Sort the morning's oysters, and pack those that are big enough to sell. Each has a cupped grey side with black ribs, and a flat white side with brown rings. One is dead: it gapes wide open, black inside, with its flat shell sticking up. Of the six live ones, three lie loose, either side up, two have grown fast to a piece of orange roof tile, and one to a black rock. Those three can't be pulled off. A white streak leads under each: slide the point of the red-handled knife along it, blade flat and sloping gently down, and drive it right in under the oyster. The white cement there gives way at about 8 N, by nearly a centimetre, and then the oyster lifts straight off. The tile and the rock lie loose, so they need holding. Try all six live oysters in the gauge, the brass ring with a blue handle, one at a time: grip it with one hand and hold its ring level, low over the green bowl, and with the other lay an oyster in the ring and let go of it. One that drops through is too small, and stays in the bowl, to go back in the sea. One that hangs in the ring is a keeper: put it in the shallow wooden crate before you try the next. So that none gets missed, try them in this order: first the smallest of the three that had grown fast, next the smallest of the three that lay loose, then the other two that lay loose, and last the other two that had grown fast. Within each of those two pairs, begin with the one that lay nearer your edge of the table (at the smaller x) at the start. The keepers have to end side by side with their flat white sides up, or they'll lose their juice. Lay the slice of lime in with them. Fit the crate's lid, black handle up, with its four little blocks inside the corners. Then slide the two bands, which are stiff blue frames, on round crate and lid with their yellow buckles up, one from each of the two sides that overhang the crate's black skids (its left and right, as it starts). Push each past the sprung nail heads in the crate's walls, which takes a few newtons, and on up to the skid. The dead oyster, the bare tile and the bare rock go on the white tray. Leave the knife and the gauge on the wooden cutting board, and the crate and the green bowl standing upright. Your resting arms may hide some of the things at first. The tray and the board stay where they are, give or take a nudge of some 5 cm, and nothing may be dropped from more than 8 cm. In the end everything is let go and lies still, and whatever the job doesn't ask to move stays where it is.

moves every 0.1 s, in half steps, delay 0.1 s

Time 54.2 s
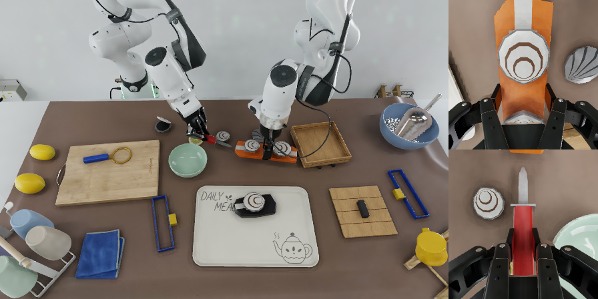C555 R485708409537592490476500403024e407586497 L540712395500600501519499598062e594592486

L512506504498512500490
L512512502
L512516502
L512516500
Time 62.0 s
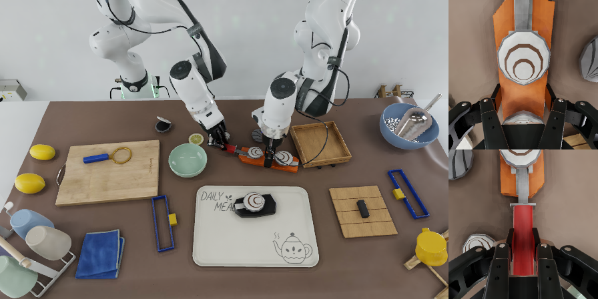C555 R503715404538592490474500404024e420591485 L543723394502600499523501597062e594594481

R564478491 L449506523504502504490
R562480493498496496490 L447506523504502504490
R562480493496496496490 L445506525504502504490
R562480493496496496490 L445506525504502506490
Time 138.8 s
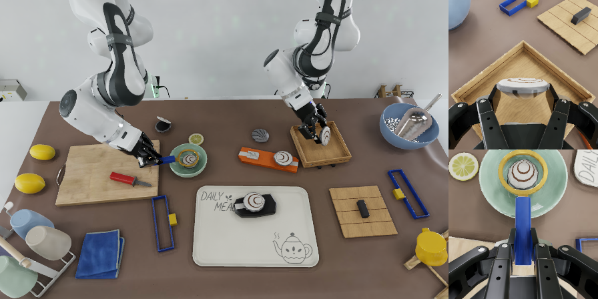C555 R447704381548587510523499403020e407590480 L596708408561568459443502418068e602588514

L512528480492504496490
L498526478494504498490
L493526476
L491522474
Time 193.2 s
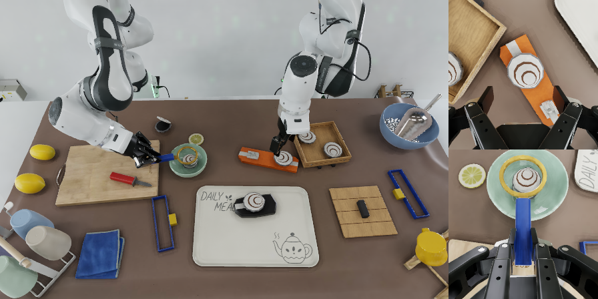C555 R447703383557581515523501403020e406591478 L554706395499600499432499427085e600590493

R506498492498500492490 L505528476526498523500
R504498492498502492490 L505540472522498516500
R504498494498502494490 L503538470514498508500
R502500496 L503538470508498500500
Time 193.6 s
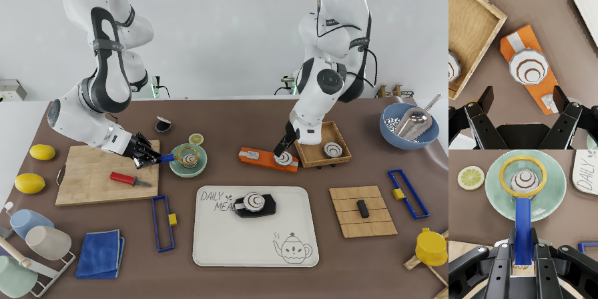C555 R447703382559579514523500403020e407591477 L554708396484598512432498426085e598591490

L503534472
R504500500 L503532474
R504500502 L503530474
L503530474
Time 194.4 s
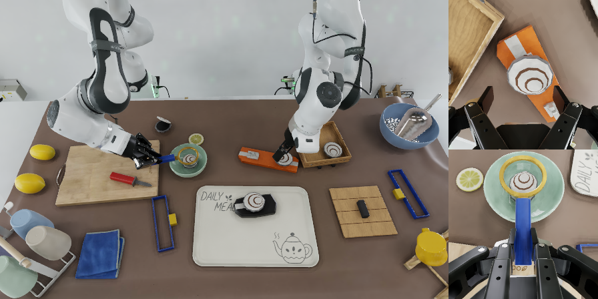C555 R447703382560579514523499403020e407591477 L554715396484597516432500426085e594592487

L505518470
L505516470
L505516470
L503514474
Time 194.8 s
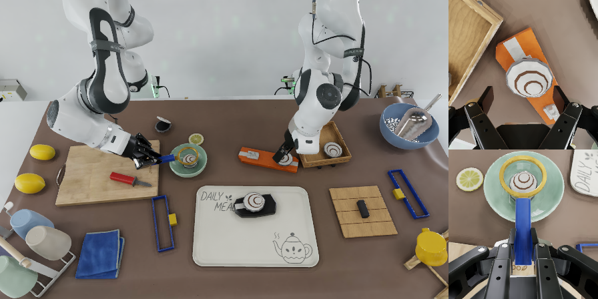C555 R447703381560579514523499403020e407591477 L555716394484598515433500426085e593593485

L500512482
L498506488
L498500496
hold
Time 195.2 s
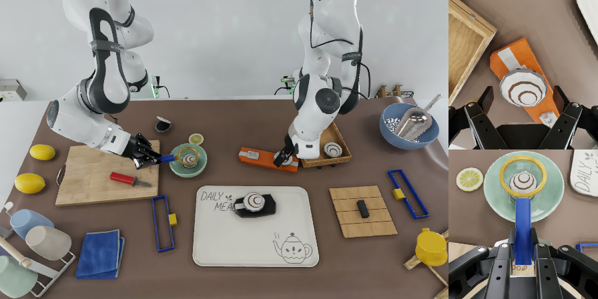C555 R447703381560579514523499403020e407591477 L555718392485598514433501426085e591594484

L500494504
L500496504
L500496506
L500496506
L500496506
L500496506
L500496506
L500496506
L500496506
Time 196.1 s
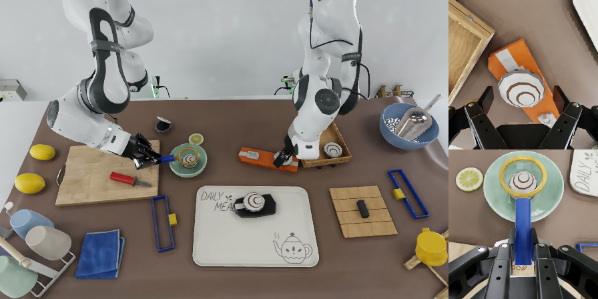C555 R447703381560579514523499403020e407591477 L555717391485598514433500426085e590594483

L500498506
L502500506
L502502508
L502502506
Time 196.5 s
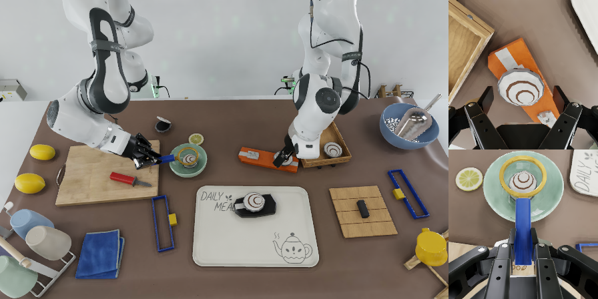C555 R447703381560579514523499403020e407591477 L555717391485598514433500426085e591594484

L502500504
hold
hold
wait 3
L500500500500500500460
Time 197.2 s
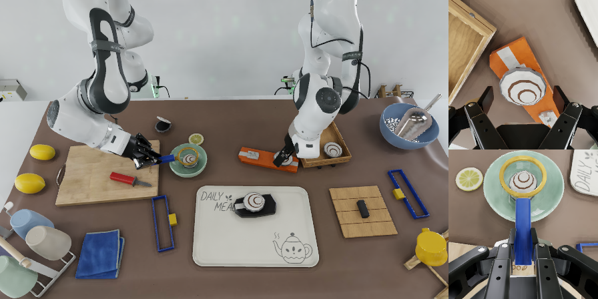C555 R447703381560579514523500403020e407591477 L555717392484598514433500426085e591594484

L500500500500500500460
L500500500500500500460
L500500500500500500460
L500502500500500500460
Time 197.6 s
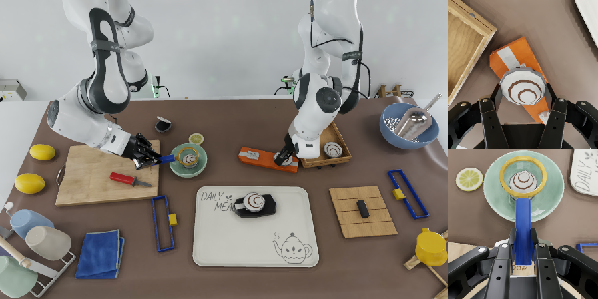C555 R447703381560579514523500403020e407591477 L555717392484598514433500426063e591594484

L500502500500500500460
L500502500500500500460
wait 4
L500482500
L500462500
L474444499500498500490
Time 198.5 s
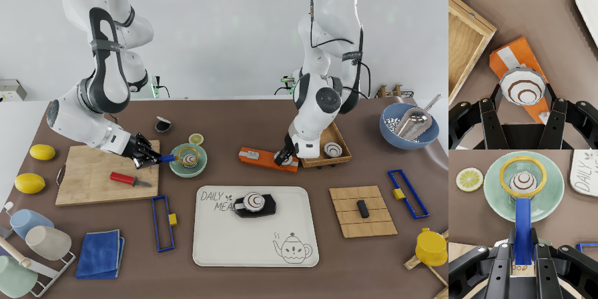C555 R447703382560579513523499403020e406591477 L554716392484598514433500426063e592593485

L452430497500496500490
L428434492498492496490
L412446488498488494490
L406460486498486492490
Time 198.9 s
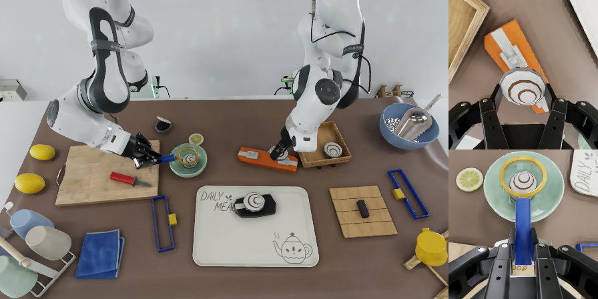C555 R447703382560579513523499403020e406591477 L547709393480597514434498425063e593592487

L428474486500490490490
L428482482500490490490
L424488478500490490490
L413490474498488492490
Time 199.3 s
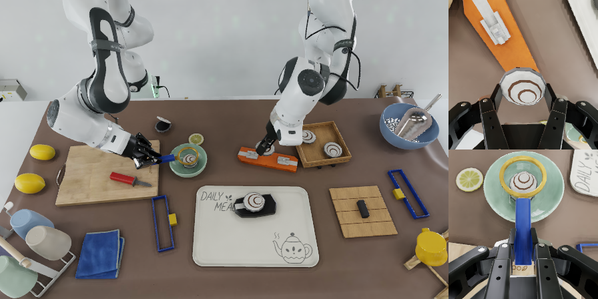C555 R447703382560579513523499403020e406591477 L536703394480597513438498422063e591593487

L423494476498490492490
L415494476500490492490
L409494476500488494490
L399492476500488494490
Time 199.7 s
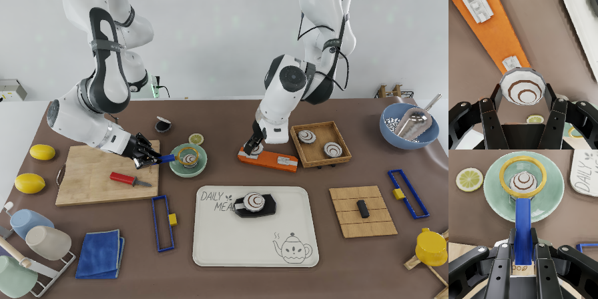C555 R447703382560579513523499403020e406591477 L525701393481597512440498420063e587594486

L412494478500490494490
L408494480502490494490
L404494478502488496490
L396492478500488496490
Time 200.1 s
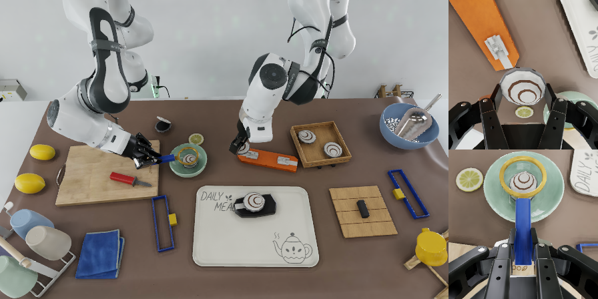C555 R447703382560579513523499403020e406591477 L512699392481597512444499417063e581597483

L410494478500490496490
L406496480500490496490
L402496480500488496490
L394494480500486496490
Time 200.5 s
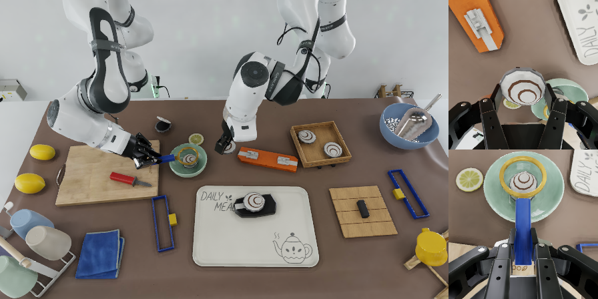C555 R447703382560579513523499403020e406591477 L500697391480597511447499416063e575600481

L408496482500488496490
L404500482500488496490
L400502482500488496490
L396502484500486496490
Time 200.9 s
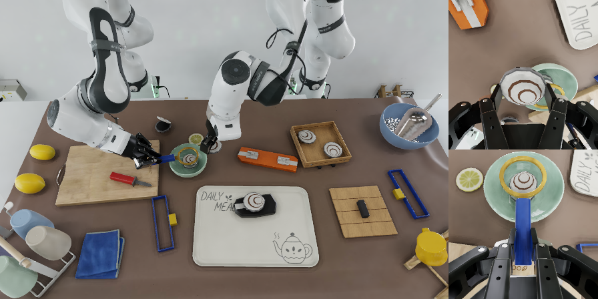C555 R447703382560579513523499403020e406591477 L488696390480597510450499413063e569604479

L398510484500488494490
L408516484500490494490
L420522484500492496490
L438520485500494496490
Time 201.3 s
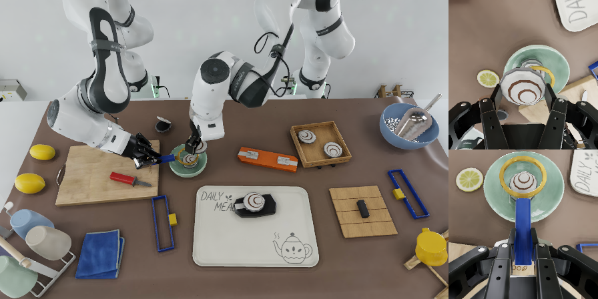C555 R447703382560579513523499403020e406591477 L476696390480598510453499411063e564609476

L454524487500494496490
L466526491
L472528493
L474524495
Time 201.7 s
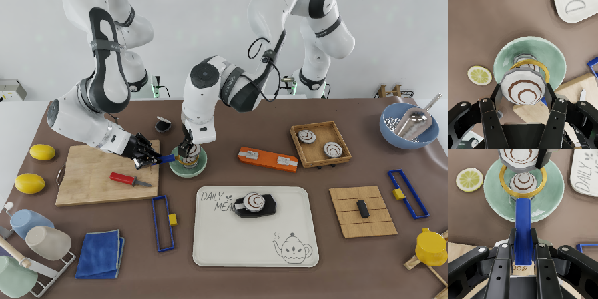C555 R447703382560579513523499403020e406591477 L473699389481598510454499411063e561612474

L476524493
L478524492
L478522492
L478522492
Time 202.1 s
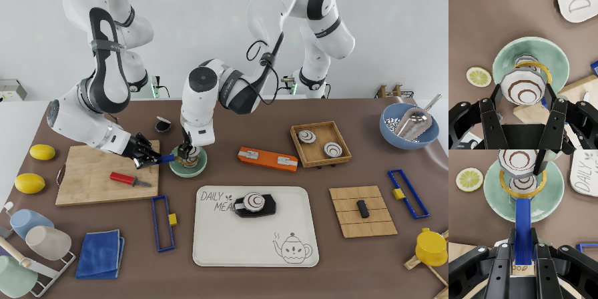C555 R447703382560579513523499403020e406591477 L473701389481598510454501411063e560613474

L478522492
L478518490
L478516490
L478514490
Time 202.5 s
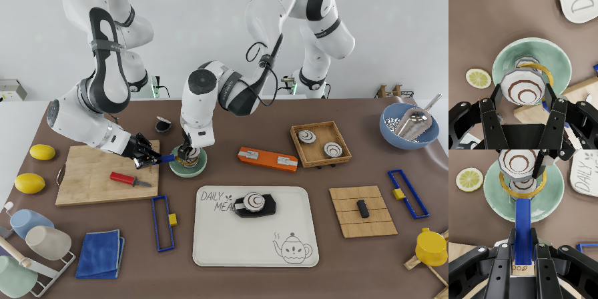C555 R447703382560579513523499403020e406591477 L473702390482598511454501411063e559614474

L478512490
L478512490
L478512490
L480510492
L484508494
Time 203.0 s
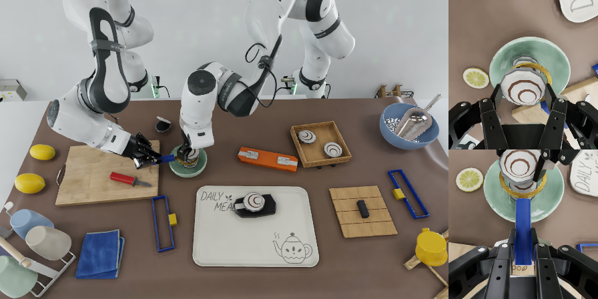C555 R447703382560579513523499403020e406591477 L471704389481598510455500411063e559615473

L490504496
L496500498
L502496498
L506496500
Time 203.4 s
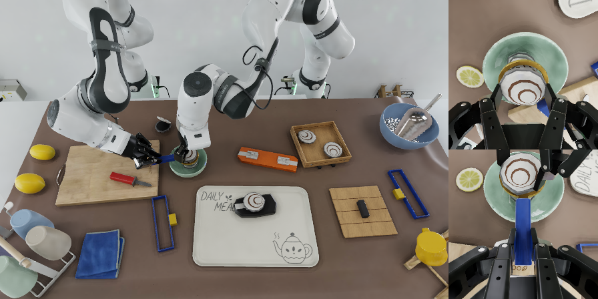C555 R447703382560579513523499403020e406591477 L469705388481598509456500410063e557616473

L506496500
L506498500
L506498502
L504498504
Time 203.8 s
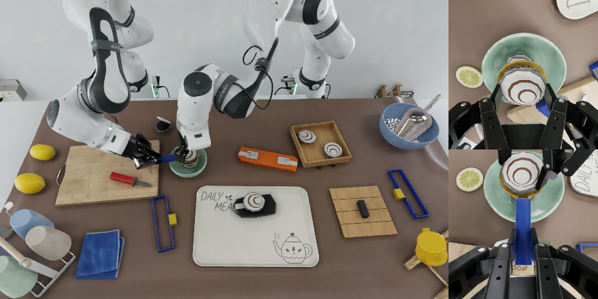C555 R447703382560579514523499403020e406591477 L469704388481598509456500410063e557616473

L504498504
L504498506
L504500504
L504500504
L504500504
L504500504
L504500504
L504500504
L504500504
L504504504502502500520
L504508504500502500520
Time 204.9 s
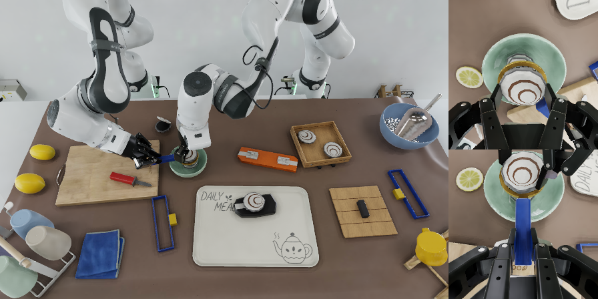C555 R447703382560579514523499403020e406591477 L470704388482598509456500410063e557616473

L502512504500502500520
L500514502500502500513
L500510500
L498508500
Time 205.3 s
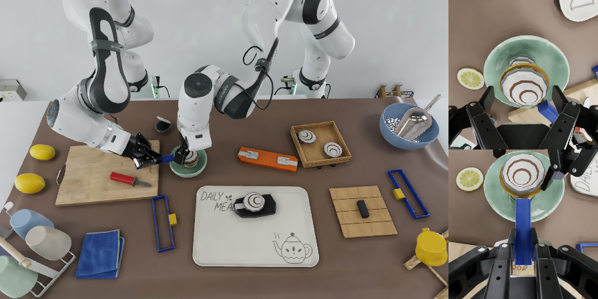C555 R447703382560579514523499403020e406591477 L470706388482598510456501410083e557616473

L496506498
L496506498
L496504498
L496504498
L496504498
L496504498
L496504498
L496504498
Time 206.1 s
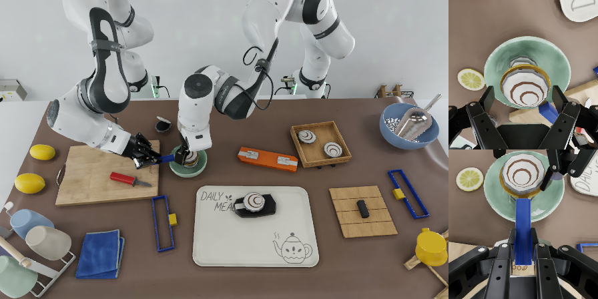C555 R447703382560579514523499403020e406591477 L470706388482598510456501410083e557616473

L496502498
hold
hold
hold
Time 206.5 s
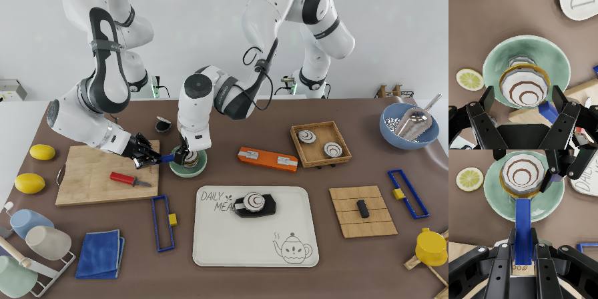C555 R447703382560579514523499403020e406591477 L470706388482598509455500411083e557616473

hold
L500500498500500500460
L500500498500500500460
L500500498500500500460
L500500498500500500460
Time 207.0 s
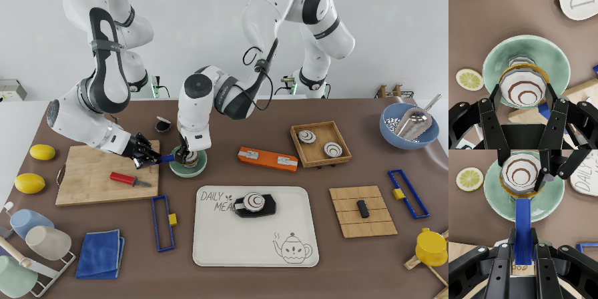C555 R447703382560579514523499403020e406591477 L470706388482598509455500411064e557616473

L500500498500500500460
L500500498500500500460
L500500498500500500460
hold
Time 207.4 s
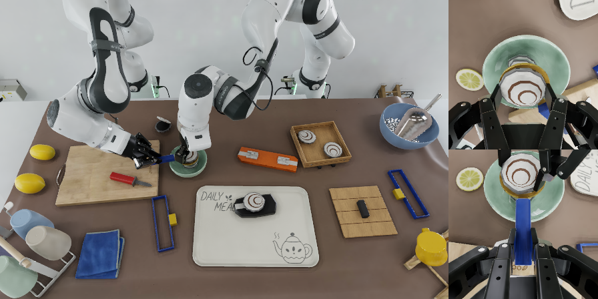C555 R447703382560579514523499403020e406591477 L470706388482598509455500411064e557616473

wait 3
L502482500
L502464500
L530454503
L556446507500502500490
L588456514502504498490
L612468522502506496490
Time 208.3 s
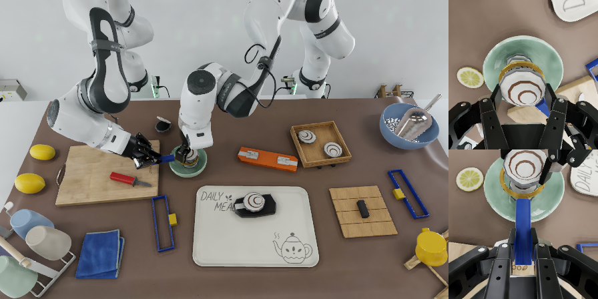C555 R447703382560579514523499403020e406591477 L472701387479597508455498411064e560613474

L623480529502506494490
L601488528500506494490
L599494526500504496490
L599498524498504496490
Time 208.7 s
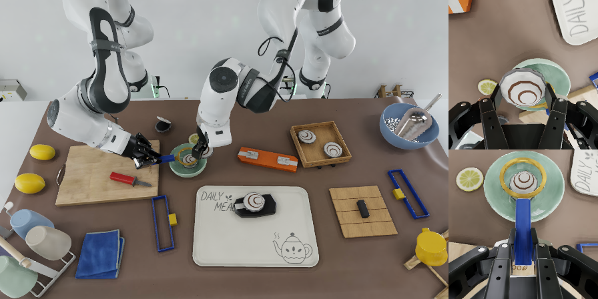C555 R447703382560579514523499403020e406591477 L485699388480597511453500412064e567607476

L610502522496506494490
L596500520496504494490
L598498522498504496490
L601496524498504496490
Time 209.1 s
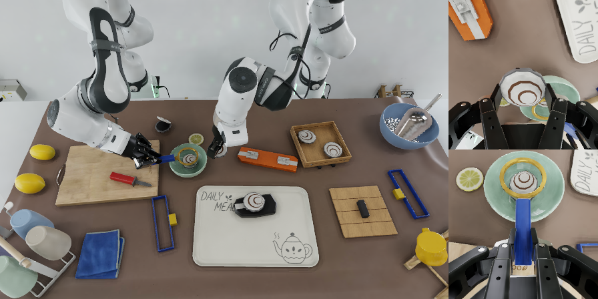C555 R447703382560579514523499403020e406591477 L498700390480597511451500413064e574602479

L610498522496506496490
L594498520496504496490
L596498522
L600498522498504496490
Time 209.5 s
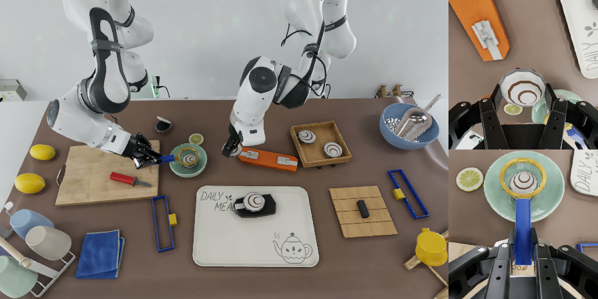C555 R447703382560579514523499403020e406591477 L509701391481597511450500413064e579598481

L608500522498506496490
L592498520498504496490
L594496520496504498490
L596496522496504498490
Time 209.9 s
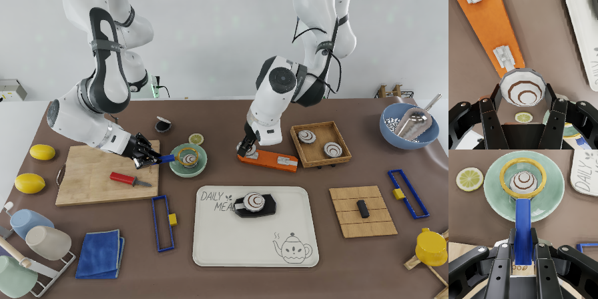C555 R447703382560579514523499403020e406591477 L523702392481597512449501414064e586595484

L606498522496506498490
L590498522498504496490
L592498522498504496490
L594498522498504496490
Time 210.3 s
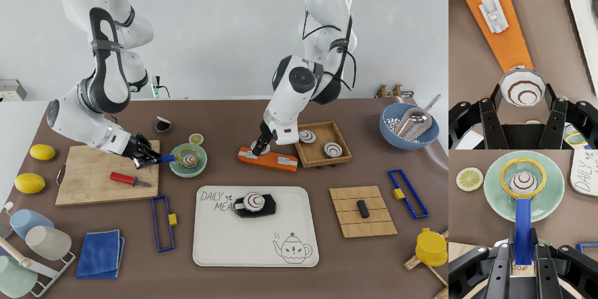C555 R447703382560579514523499403020e406591477 L534702393481597512447501415064e591593487

L604500522496506498490
L588498520496504498490
L592496522496504498490
L593496524498506498490
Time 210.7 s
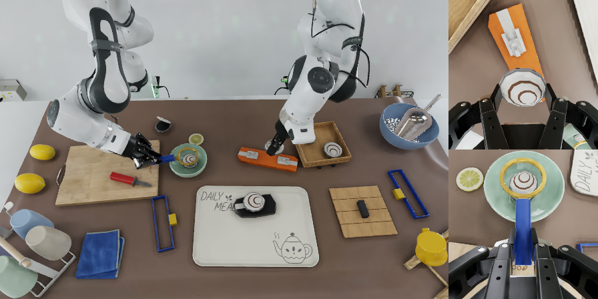C555 R447703382560579514523499403020e406591477 L547703395482598512446500416064e597591490

L602498522498506498490
L586498520
L588500522
L590500522498506498490
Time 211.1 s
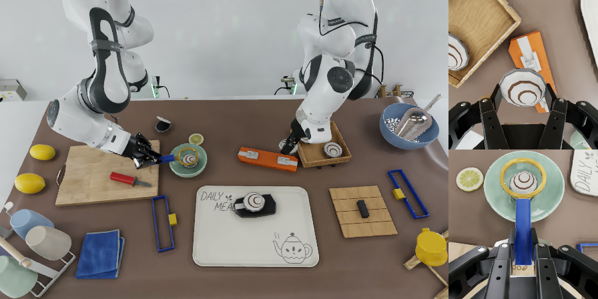C555 R447703382560579514523499403020e406591477 L559704396482598513444500417063e602590492

L597502524498506496490
L582500522498506498490
L580504522
L574508522
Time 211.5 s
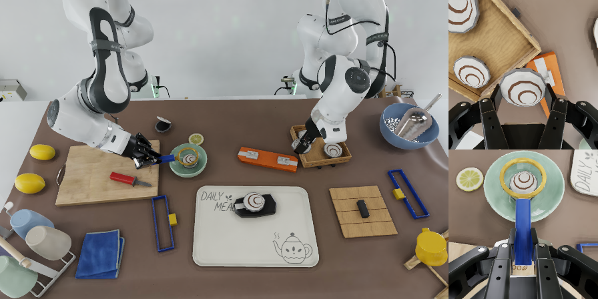C555 R447703382560579514523499403020e406591477 L570705397482598513443500418064e605589494

L572512520498504498490
L562510517498504496490
L550512515496504496490
L538514513
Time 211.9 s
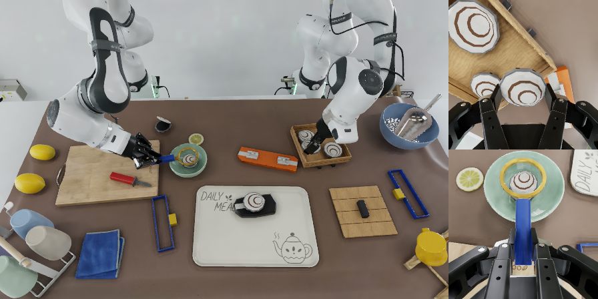C555 R447703382560579514523499403020e406591477 L579708398482598513442501419064e608589495

L530514513
L528514513
L528512513
L524508511
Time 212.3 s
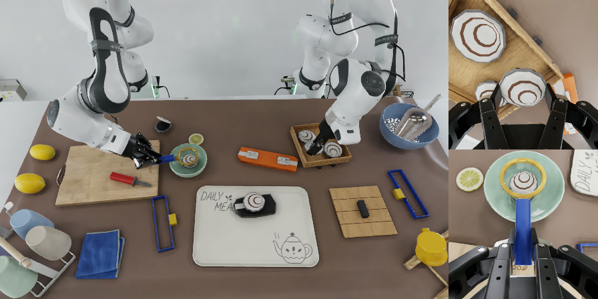C555 R447703382560579514523499403020e406591477 L582710399483598512441500419063e608589495

L520510508
L516512506
L514514506
L514512506
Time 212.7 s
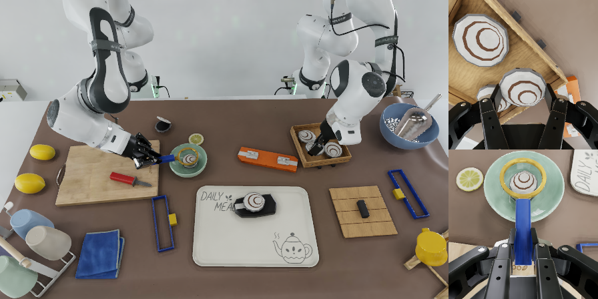C555 R447703382560579514523499403020e406591477 L583712400483598512441500419063e608589495

L512508504
L512506502
L512504502
L512504502
L512504502
L510502502
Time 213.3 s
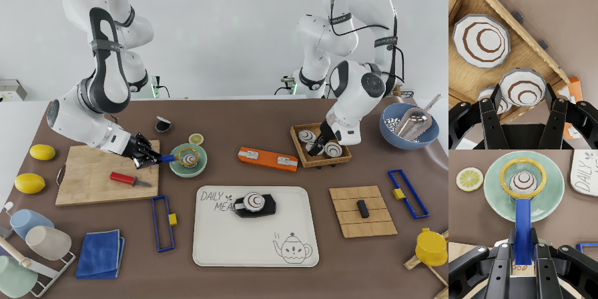C555 R447703382560579514523499403020e406591477 L584713400483598512441500419063e608589495

L506502502
L502500500
hold
hold
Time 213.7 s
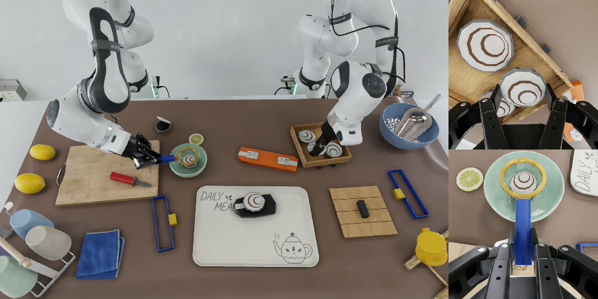C555 R447703382560579514523499403020e406591477 L585713400484598512441500419063e609589495

L496498500
hold
hold
hold
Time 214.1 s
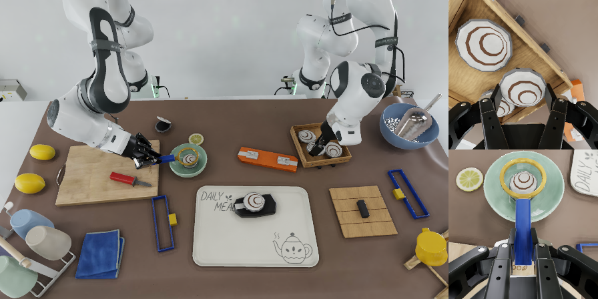C555 R447703382560579514523499403020e406591477 L584713400484598512440500420063e608589495

hold
L498502498
L496504498
L494512498
L496518498
L496520498
L498524498
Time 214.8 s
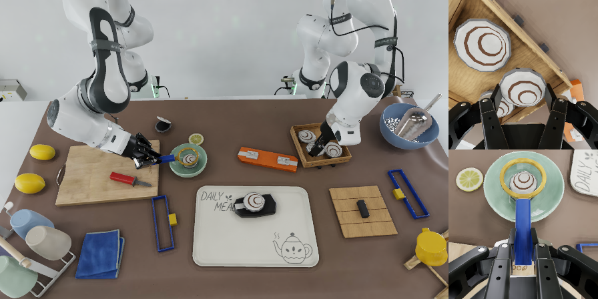C555 R447703382560579513523499403020e406591477 L584714400484598511440500420063e608589495

L496526498
L496526498
L494524498
L494518498
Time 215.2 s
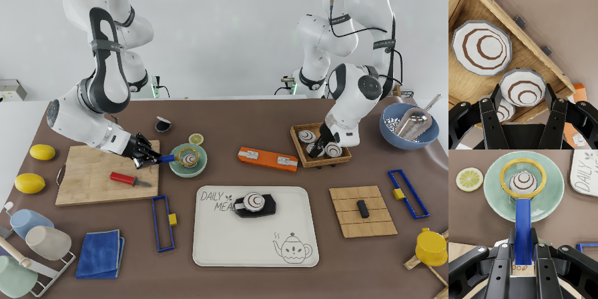C555 R447703382560579513523499403020e406591477 L585716400485598511440500420063e607589494

L492514498
L492510496
L492508496
L492508498
